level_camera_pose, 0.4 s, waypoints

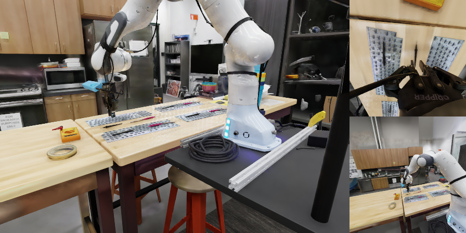R -319 290 1002, 1 100 4, -67 -2 74, 26. Camera 358, 0 29 96, 100 1 0
R420573501501600504433498574026

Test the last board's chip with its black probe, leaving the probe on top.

R416580501500600500431500573026
